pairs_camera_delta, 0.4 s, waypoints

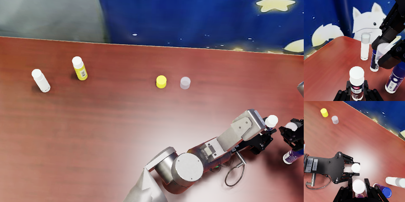R 290 55 864, -31 -15 94, 83 -51 20, 24. L 268 60 958, 82 -30 48, 49 81 -32, 24. Camera 966, 0 -36 -93

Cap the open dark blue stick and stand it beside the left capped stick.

R: position x=+0 y=+0 z=+0 rotation rx=+0.0 ry=+0.0 rz=-0.1 grip=-24 | L: position x=+6 y=+1 z=+2 rotation rx=+0.3 ry=+0.0 rz=+0.2 grip=-24
